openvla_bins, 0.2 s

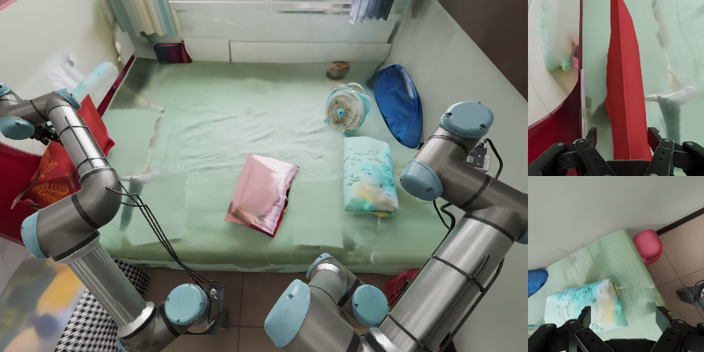R 478 17 716, 32 40 86, -39 88 -27, 88. L -868 -134 1014, -12 42 90, 99 12 8, 73. Camera 1116, 0 -56 -83

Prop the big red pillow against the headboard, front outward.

128 128 128 128 128 128 255 103 126 125 141 118 137 213
